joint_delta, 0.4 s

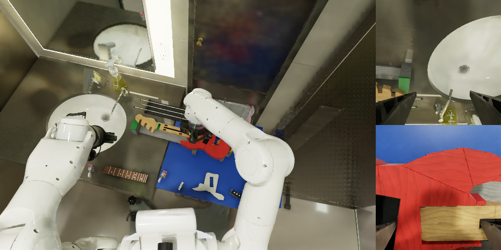R joints -136 81 120 -85 32 -31 51, 475 -103 103, 7 -3 -100, 30 95 -1, 75. L joints -89 -83 97 -118 21 -36 4, 428 277 222, 41 7 -91, 8 99 11, 58. Camera 40 -39 1083, 44 -2 -90, -2 -100 1

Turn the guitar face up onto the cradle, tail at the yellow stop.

R497491494490488503487459 L500500500500500500500501
